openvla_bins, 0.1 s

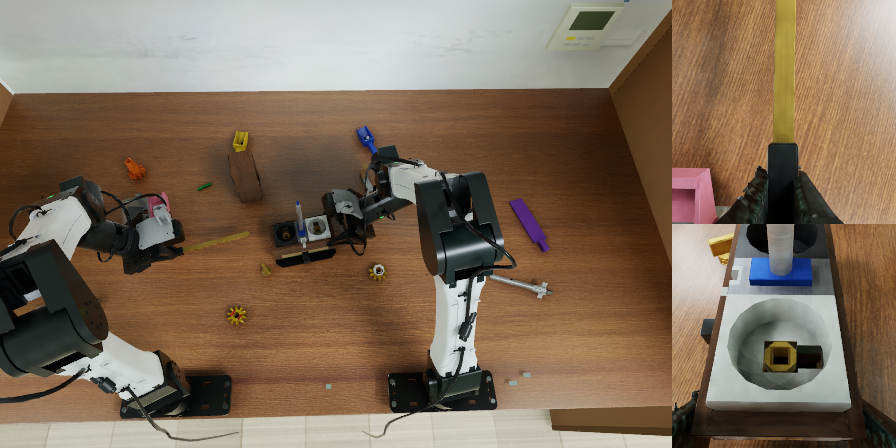R -14 11 919, -81 40 43, -22 -88 42, 64. L -341 58 857, 46 25 85, 31 86 -41, 14. Camera 878, 2 -43 -90

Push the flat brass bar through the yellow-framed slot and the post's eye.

128 128 128 128 128 128 62 129 130 133 128 129 130 0
